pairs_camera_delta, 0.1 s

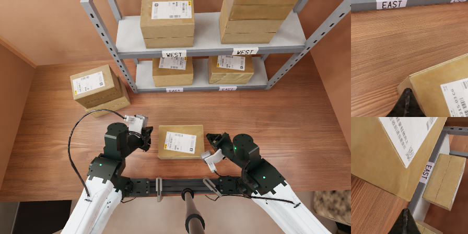R 136 78 665, -55 -38 75, -45 -62 -64, 0. L -101 50 669, 51 -39 77, 86 29 -42, 0. Camera 786, -4 -33 -94

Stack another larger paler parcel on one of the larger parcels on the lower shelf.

R: position x=+21 y=-4 z=+18 rotation rx=-1.4 ry=+5.7 rz=+3.9 | L: position x=-19 y=+5 z=+21 rotation rx=-2.7 ry=-5.6 rz=-3.6
